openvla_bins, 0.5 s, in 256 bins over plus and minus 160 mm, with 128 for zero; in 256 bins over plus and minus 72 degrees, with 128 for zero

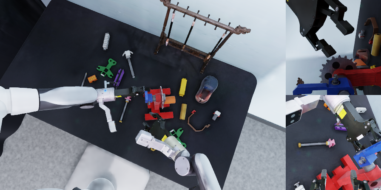R 28 103 863, -48 -50 72, 49 -83 -25, 45. L 16 -18 893, 99 -11 3, -1 23 97, 23. Camera 1029, 0 -24 -97

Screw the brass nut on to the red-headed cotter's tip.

133 157 146 130 146 70 172 128 128 128 128 128 128 0
